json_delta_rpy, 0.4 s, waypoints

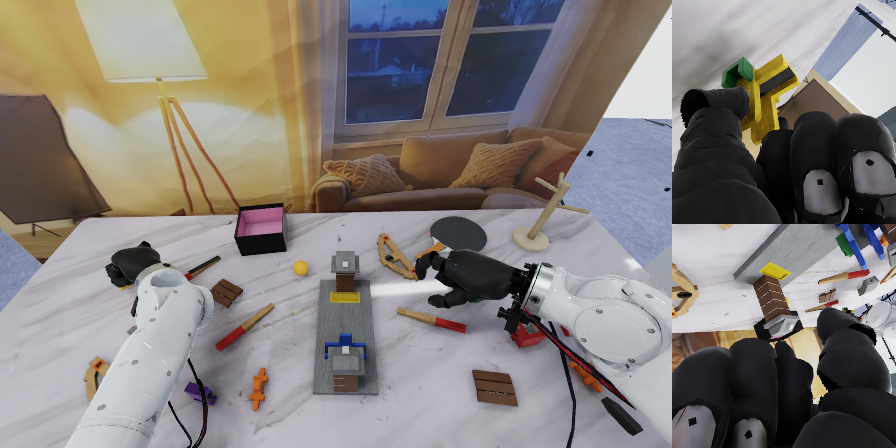R 459 -170 172, -8 67 -73, -98 -19 -7, 34, tips -60 -109 191, -48 -152 203, -50 -116 104, -25 -109 113, -14 -106 107. L 567 458 85, 29 55 -79, 50 61 61, 29, tips -23 118 209, -8 144 208, -23 116 122, -2 109 119, 11 106 112. Camera 164 -9 619, 72 1 -69, 0 -100 -2

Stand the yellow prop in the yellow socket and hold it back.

{"right": {"position": {"x": -0.1, "y": 0.0, "z": -0.1}, "grip": 0.39, "thumb": {"thumb_x": 0.4, "thumb_y": -0.3, "thumb_z": 0.0}, "index": {"index_x": 0.4, "index_y": 0.6, "index_z": -0.3}}, "left": {"position": {"x": -8.0, "y": 7.4, "z": 9.4}, "rotation": {"roll": 6.2, "pitch": 14.5, "yaw": -2.4}, "grip": 0.00, "index": {"index_x": -0.1, "index_y": 0.3, "index_z": 0.2}}}
